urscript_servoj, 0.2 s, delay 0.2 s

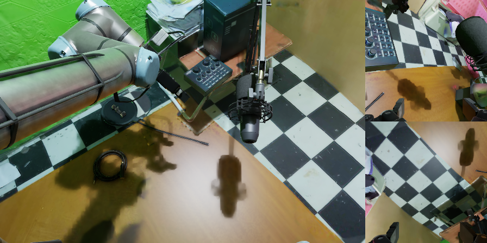R joints 44 -127 110 -94 -71 -41, 368 -365 563, 46 -1 -89, 2 100 0, 88. L joints 75 -72 106 -117 -141 -140, 500 88 325, -27 -73 -63, -68 -32 66, 87. Camera 134 28 842, 48 9 -87, 13 -99 -3
servoj([0.7655, -2.2136, 1.9221, -1.6371, -1.2400, -0.7169]) # right
rq_move(0) # right
servoj([1.3085, -1.2647, 1.8449, -2.0439, -2.4568, -2.4450]) # left
rq_move(1) # left

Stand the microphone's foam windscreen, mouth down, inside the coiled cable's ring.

servoj([1.2504, -1.1852, 1.7231, -1.9557, -2.7087, -2.7905]) # left
rq_move(0) # left
